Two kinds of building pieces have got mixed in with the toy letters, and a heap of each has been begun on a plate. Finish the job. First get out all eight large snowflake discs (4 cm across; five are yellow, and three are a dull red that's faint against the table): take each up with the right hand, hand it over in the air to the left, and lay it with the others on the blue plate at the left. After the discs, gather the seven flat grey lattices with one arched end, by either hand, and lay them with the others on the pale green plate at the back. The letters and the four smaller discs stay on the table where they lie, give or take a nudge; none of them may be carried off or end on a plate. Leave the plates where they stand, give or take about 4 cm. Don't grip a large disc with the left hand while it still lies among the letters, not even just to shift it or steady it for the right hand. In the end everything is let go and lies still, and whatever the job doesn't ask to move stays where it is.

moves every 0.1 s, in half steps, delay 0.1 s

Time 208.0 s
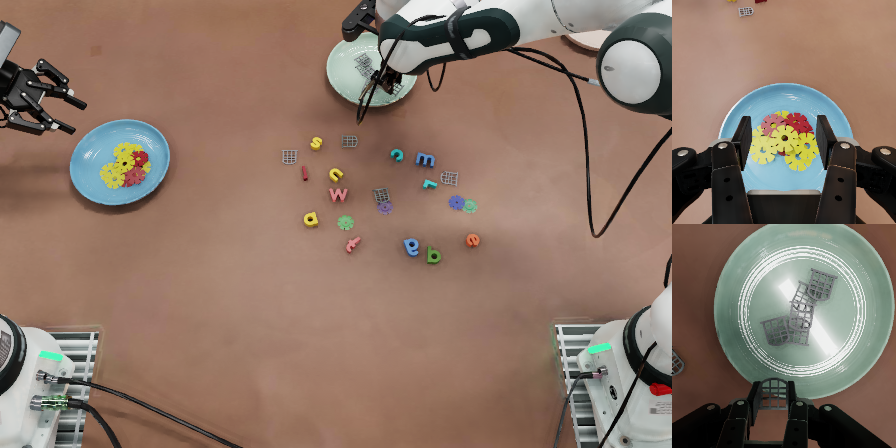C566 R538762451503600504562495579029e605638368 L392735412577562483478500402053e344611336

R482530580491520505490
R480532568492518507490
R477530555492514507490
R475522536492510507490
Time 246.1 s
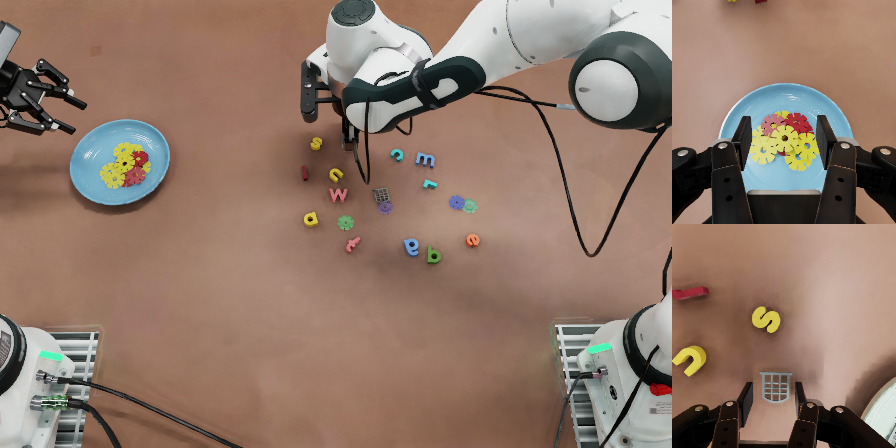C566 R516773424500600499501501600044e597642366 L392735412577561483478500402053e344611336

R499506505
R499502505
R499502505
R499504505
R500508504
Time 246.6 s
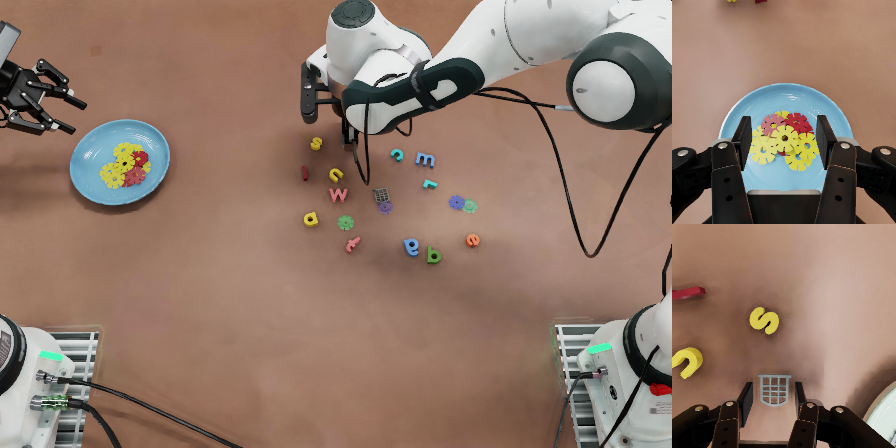C566 R515774424500600499501501600044e596642367 L392735412577561483478500402053e344611336

R501508502
R501506502
R501504502
hold
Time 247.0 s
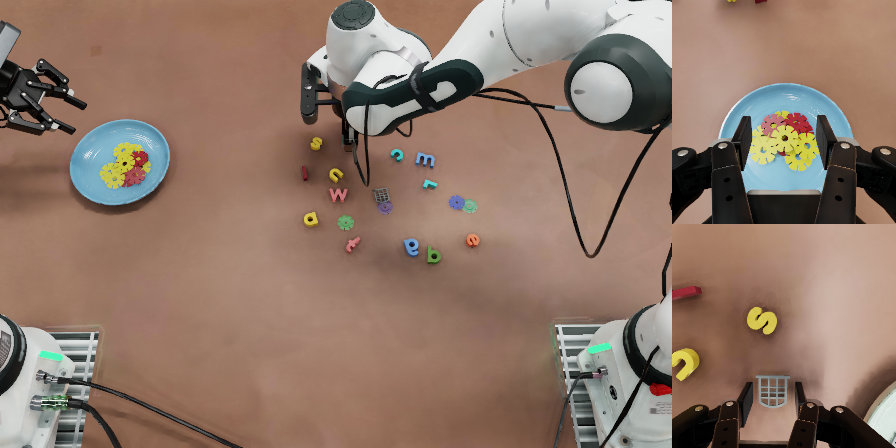C566 R516775424500600500501500600044e596643367 L392735412577561483478500402053e344611336

hold
hold
hold
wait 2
R500500500500500500460
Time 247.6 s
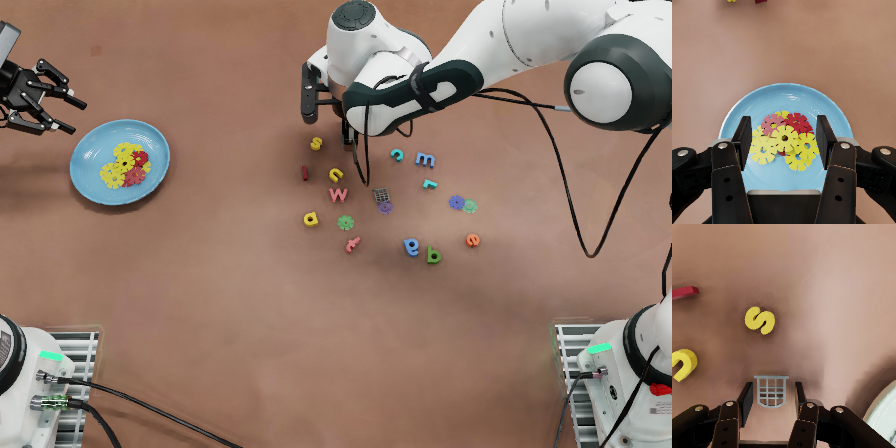C566 R516775425500600500502500600044e596643367 L392735412577561483478500402053e344611336

R500500500500500500460
R500500500500500500460
R503504498499500498470
R503502498500500500470
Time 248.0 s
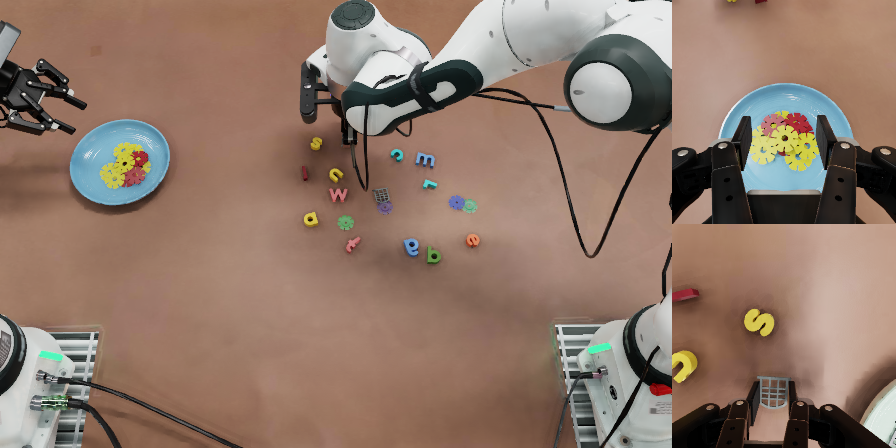C566 R515775425500600500502500600030e596643367 L392735412577561483478500402053e344611336

R503502498500500500470
R503502498
R503502498
R503502498
R503502498
R503486498
R503470498
R506444503500504500490
R510418508499510498490
R519400524499520498490
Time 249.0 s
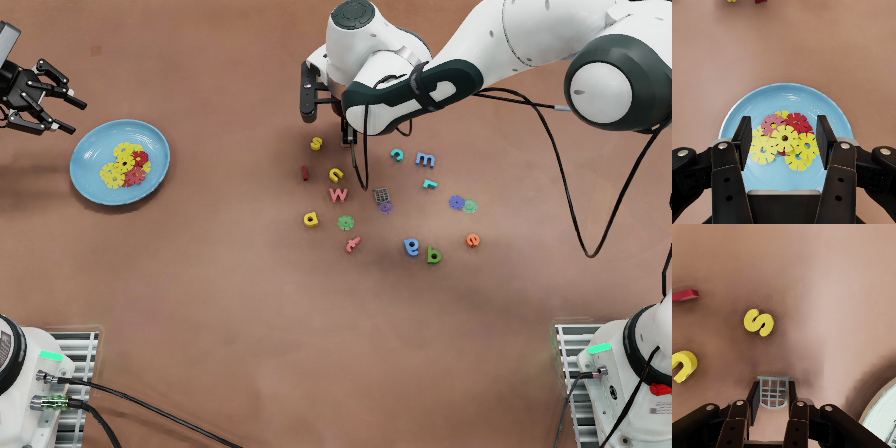C566 R515774426500600501502499600030e596642366 L392735412577561483478500402053e344611336

R527390533497528499490
R534402545496534500490
R538418552494538501490
R540442560492542502490
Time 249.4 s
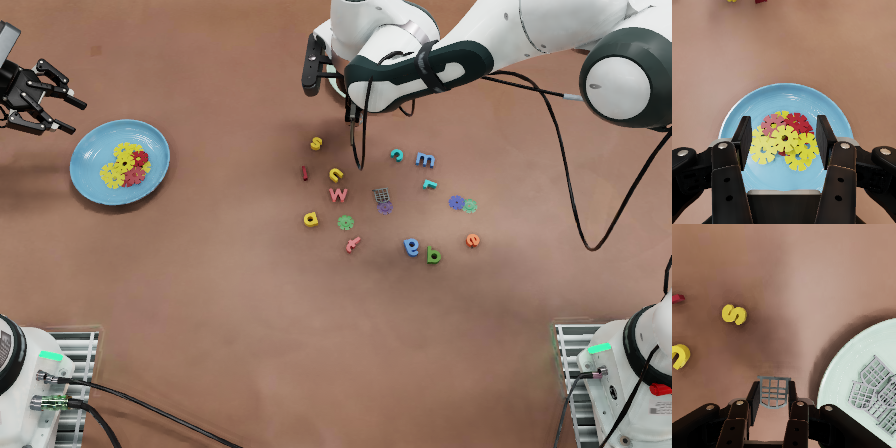C566 R519763433501600503515497599030e599638365 L392735412577561483478500402053e344611336

R538460564492542502490
R535476563492542502490
R529490564493542504490
R522508564491542505490
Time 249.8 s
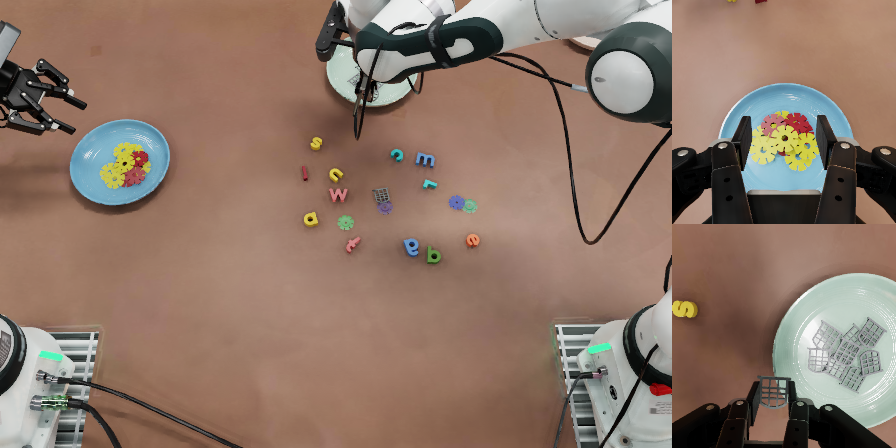C566 R527758444502600504535496594030e601638366 L392735412577561483478500402053e344611336

R519522563492542507490
R515536561491540508490
R511544558491538508490
R503544549491532508490
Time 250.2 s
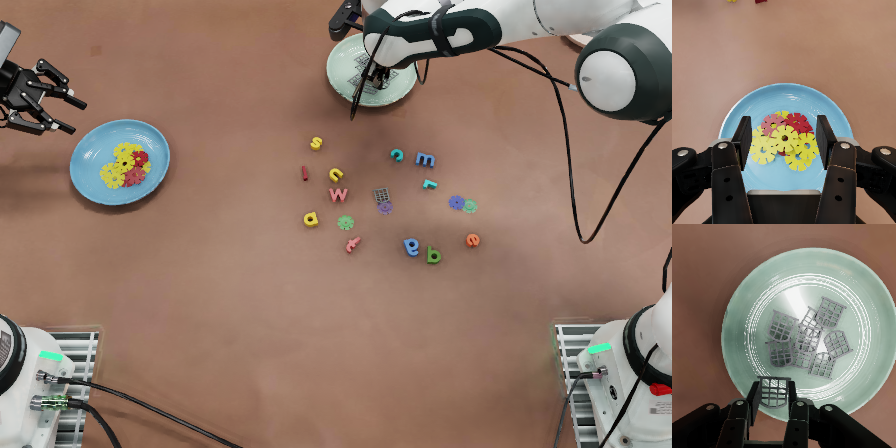C566 R533763454503600504553495585030e601643370 L392735412577561483478500402053e344611336

R498538540492528507490
R490526527492520507490
R485514518492516507490
R482498508492510507490
